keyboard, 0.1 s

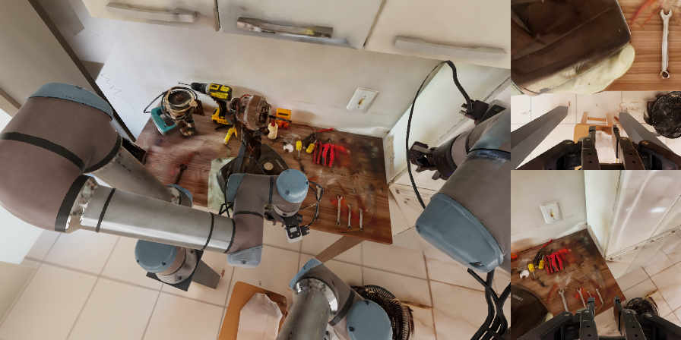R 384 414 247, 31 88 35, 79 -3 -62, 27. L 95 777 246, 0 100 1, 98 0 -22, 24. Camera 911, 1 86 51, 100 -1 0

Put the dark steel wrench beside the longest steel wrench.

L> a27 r2 w5 x1
